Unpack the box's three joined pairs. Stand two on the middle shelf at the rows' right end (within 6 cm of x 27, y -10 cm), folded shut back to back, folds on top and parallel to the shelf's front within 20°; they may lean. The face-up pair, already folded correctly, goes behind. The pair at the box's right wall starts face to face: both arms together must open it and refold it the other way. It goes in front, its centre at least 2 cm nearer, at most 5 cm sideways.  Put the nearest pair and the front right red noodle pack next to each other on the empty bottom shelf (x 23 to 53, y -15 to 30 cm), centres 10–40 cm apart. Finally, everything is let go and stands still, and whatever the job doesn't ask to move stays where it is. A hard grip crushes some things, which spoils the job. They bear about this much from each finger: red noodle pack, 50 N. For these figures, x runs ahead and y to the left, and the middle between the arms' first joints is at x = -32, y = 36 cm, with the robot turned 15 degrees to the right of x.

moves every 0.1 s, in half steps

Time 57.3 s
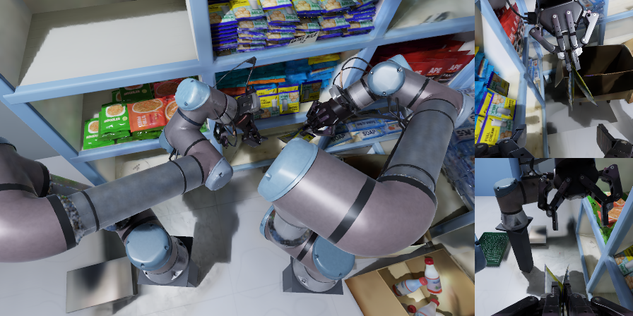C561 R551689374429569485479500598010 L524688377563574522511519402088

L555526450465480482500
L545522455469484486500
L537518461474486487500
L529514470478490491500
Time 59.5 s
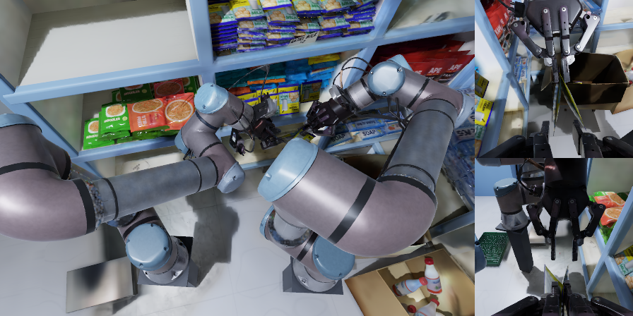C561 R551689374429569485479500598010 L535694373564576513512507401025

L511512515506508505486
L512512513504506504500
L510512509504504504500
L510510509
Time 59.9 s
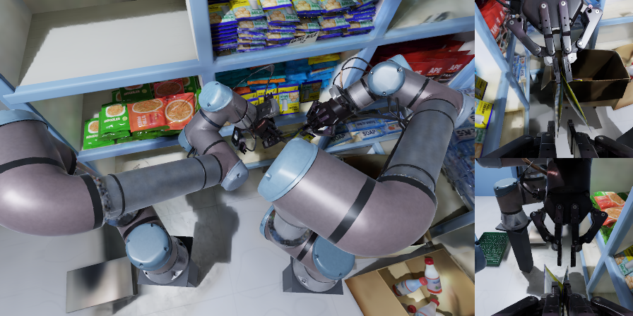C561 R551689374429569485479500598010 L536695374563577513509509401018

L512510508
L512510505
L512510505
L510508504
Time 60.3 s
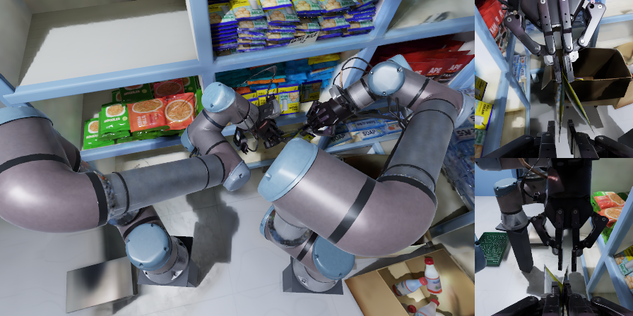C561 R551689374429569485479500598010 L537697375562577513508510401018

L510508504
L507506504
L507506504
L506506502
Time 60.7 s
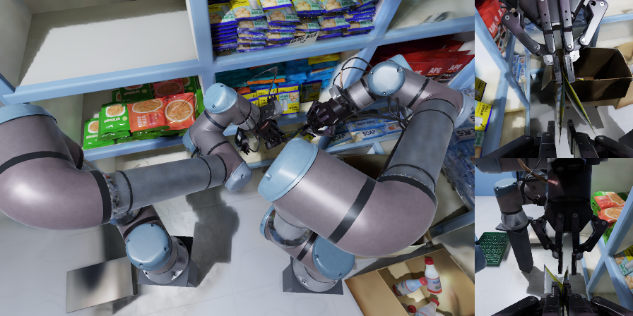C561 R551689374429569485479500598010 L538698375562577513508510401018

L506506502
L506506502
L506506502
L506506502
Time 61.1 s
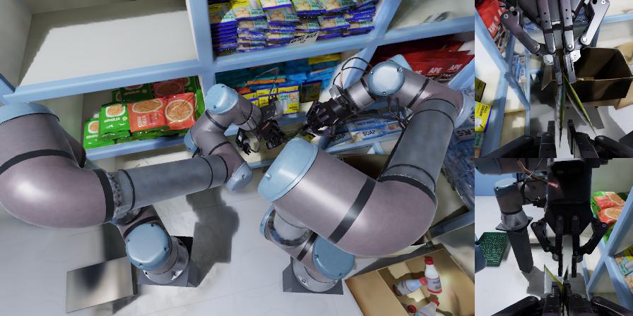C561 R551689374429569485479500598010 L539699375562577513508510401018

L504506501
L504506501
L504506501
L503506503
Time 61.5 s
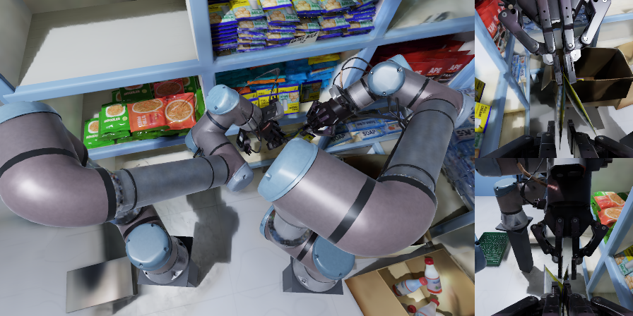C561 R551689374429569485479500598010 L540699375562577513508510401018

L504506504
L503506503
L503504503
hold
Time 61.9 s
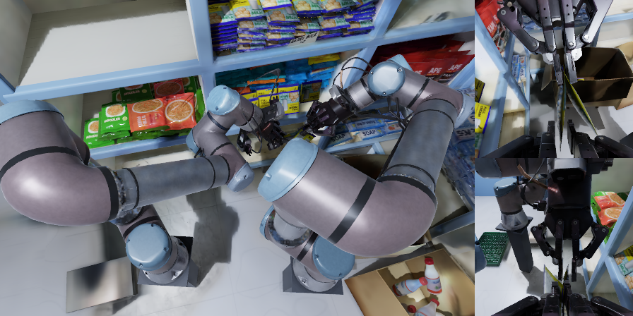C561 R551689374429569485479500598010 L540700375562577513508510401018

hold
hold
hold
L500498500500500500482
L500498500500502500482
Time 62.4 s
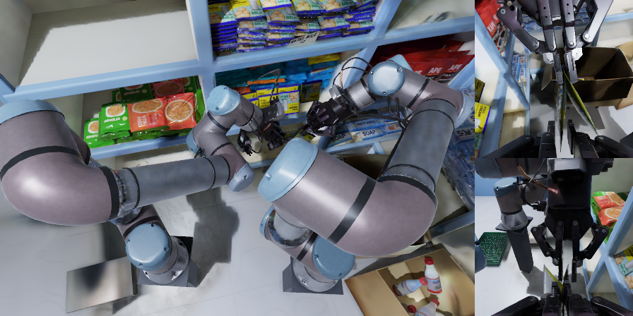C561 R551689374429569485479500598010 L540700376562577513508510401018

L500498500500502500482
hold
L500498500500500500492
L500498500500500500492
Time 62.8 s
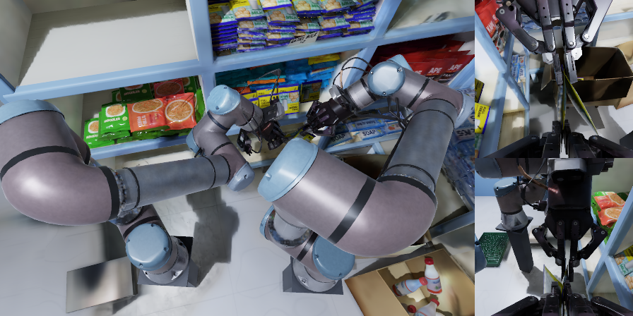C561 R551689374429569485479500598010 L540700375562577513508510401008

L500498500500500500493
hold
R503498503500500500514 L497502500
R504496501500500500510 L496504499
R506494502500500500510 L494506500
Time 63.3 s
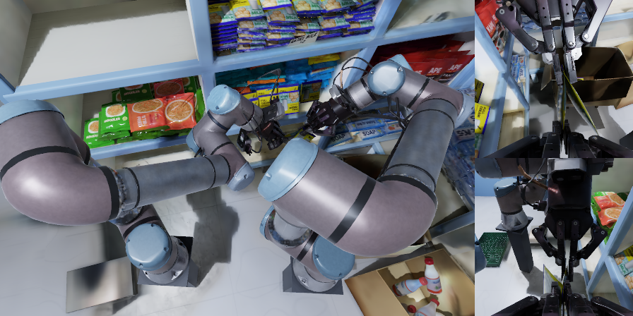C561 R551689374429569485479500598010 L540700375562578512508510401007

R509494502500500500510 L493508499
R509494502500500500506 L490510499
R507494501 L491510498
R507494501 L493508499
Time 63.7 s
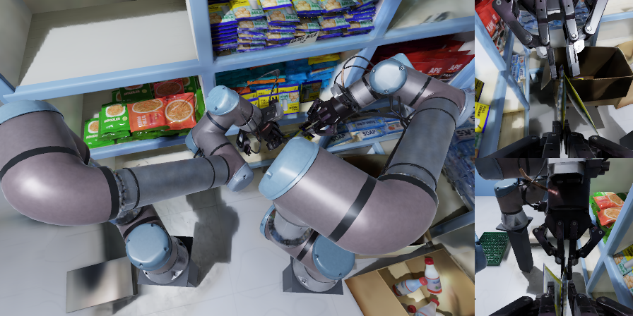C561 R552688374429569485479500598020 L540701375562577513508510401007

R506494500 L493508499
R506494500 L493508499
R506494500 L493508499
R507494501 L493508499
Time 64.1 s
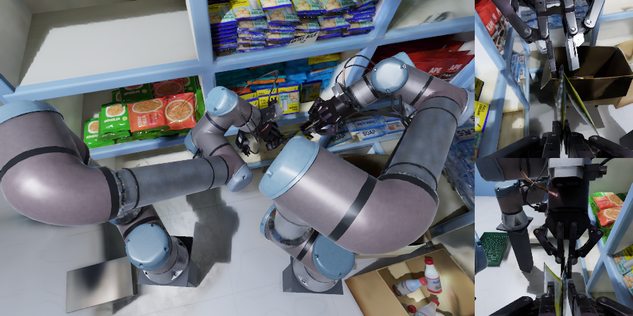C561 R553687374429569485479500598020 L539701375562577513508510401007

R507494501 L491510498
R507496501 L491510498
R507496501 L491510498
R507494501 L491510498
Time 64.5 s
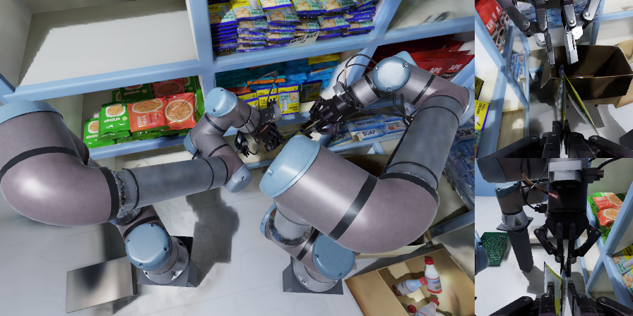C561 R554686374429569485479500598020 L538702375562577513508510401007

R504496501 L493508499
R503496500 L494506500476468494493
L497504500450436490493
L497504500425406485493
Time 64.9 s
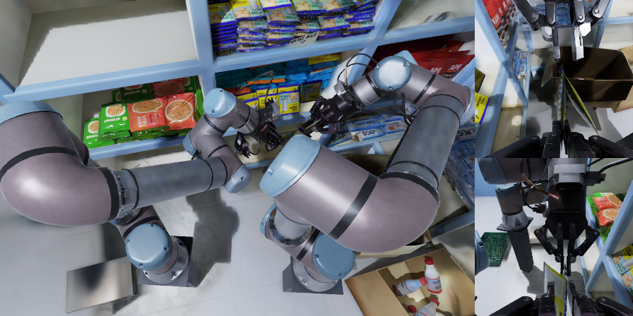C561 R554686375429569485479500598020 L538702375562577513518501402007

L497504500410388481493
L499504499401378479493
L499504499398374479493
L499504499397370478493
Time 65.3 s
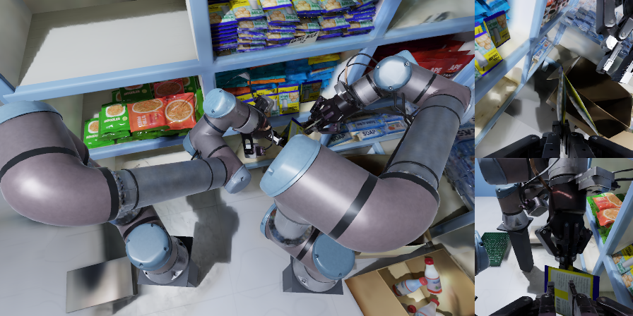C561 R554686374429569485479500598020 L538702375563577513555468423007

L497504500395370479493
L497504500395368479493
L499502499394368478493
L499504499394368478493
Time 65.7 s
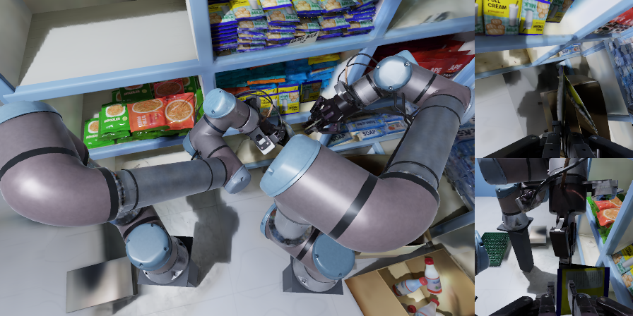C561 R554686374429569485479500598020 L538702375562577513578438491007

L499504499394368478493
L499504499394368478493
L499504499394368478493
L499504499394368478493
